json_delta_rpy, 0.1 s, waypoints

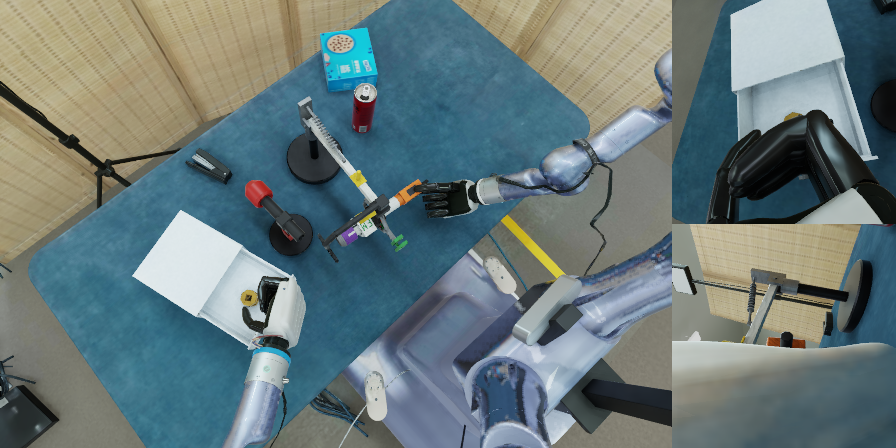R 378 -94 109, 88 45 17, 22 -6 -97, 30, tips -23 94 113, -43 116 139, -31 76 72, -48 78 65, -63 79 55. L 393 328 207, 54 38 -75, 19 -93 -32, 44, tips 12 91 120, 31 125 141, 29 79 84, 44 75 72, 59 76 62. Camera 242 261 920, 22 -19 -96, -65 -76 0

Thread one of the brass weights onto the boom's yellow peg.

{"right": {"position": {"x": 0.0, "y": 0.2, "z": 0.8}, "rotation": {"roll": -0.1, "pitch": 0.2, "yaw": 0.4}, "grip": 0.00, "thumb": {"thumb_x": -0.3, "thumb_y": -0.3, "thumb_z": 0.6}, "index": {"index_x": 0.1, "index_y": -0.8, "index_z": -0.2}, "little": {"little_x": 0.0, "little_y": 0.0, "little_z": -0.1}}, "left": {"position": {"x": -5.3, "y": -4.9, "z": -38.4}, "rotation": {"roll": -20.5, "pitch": 6.4, "yaw": 15.2}, "grip": 0.49, "thumb": {"thumb_x": -0.3, "thumb_y": 0.6, "thumb_z": -0.9}, "index": {"index_x": 0.0, "index_y": -0.2, "index_z": 0.0}, "middle": {"middle_x": -0.1, "middle_y": 0.0, "middle_z": -0.2}}}
